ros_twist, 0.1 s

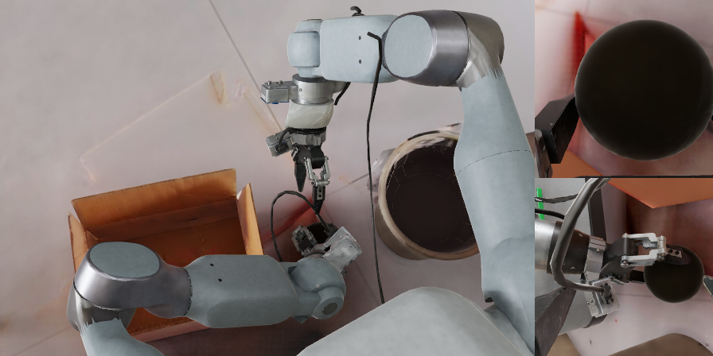R 327 -135 213, -69 37 -62, 65 -6 -75, 101. L 259 -134 66, 29 -27 -92, -93 -28 -22, 87. Camera 121 63 1446, 22 -12 -97, -47 -88 0

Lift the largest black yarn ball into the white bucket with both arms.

right_twist: {linear: {x: -0.029, y: -0.015, z: -0.141}, angular: {x: 0.00, y: 0.00, z: 0.00}}
right_gripper: {position: 0.101}
left_twist: {linear: {x: -0.009, y: 0.002, z: -0.072}, angular: {x: 0.00, y: 0.03, z: 0.03}}
left_gripper: {position: 0.047}
